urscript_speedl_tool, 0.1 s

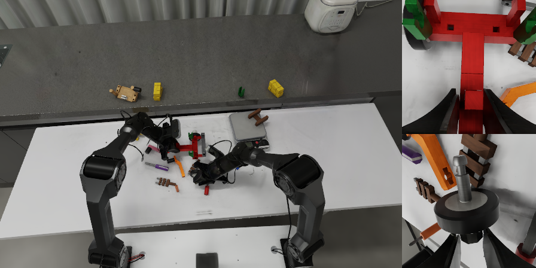R -27 893 348, -71 68 -17, 70 70 -10, 20. L -117 879 485, 50 87 2, 5 0 -100, 20. Camera 933, -1 85 53, 100 2 0

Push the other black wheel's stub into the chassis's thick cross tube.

speedl(in_tool([0.000, 0.000, 0.000, -0.02, -0.02, 0.00]), a=5) # right
rq_move(255) # right
speedl(in_tool([0.000, 0.000, 0.000, 0.00, 0.00, 0.00]), a=5) # left
rq_move(255) # left
